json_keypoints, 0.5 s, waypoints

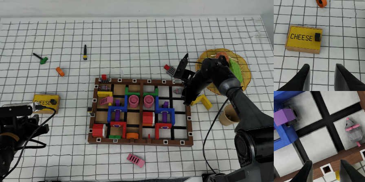R 325 -216 113, 5 17 -98, 88 -46 -3, 26. L 206 301 235, 68 3 -74, 4 -100 0, 24. Camera 0 -2 866, 42 -3 -91, -4 -100 2
{"right": {"points": [318.6, -235.9, 230.9, 304.1, -204.9, 113.5, 345.2, -226.4, 112.0]}, "left": {"points": [124.9, 298.1, 323.3, 206.8, 279.0, 234.9, 205.0, 323.2, 234.8]}}

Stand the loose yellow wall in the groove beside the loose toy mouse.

{"right": {"points": [328.1, -321.2, 204.8, 318.1, -300.0, 84.8, 340.5, -340.9, 84.8]}, "left": {"points": [126.1, 298.6, 323.1, 207.2, 278.5, 234.1, 205.7, 323.2, 233.9]}}
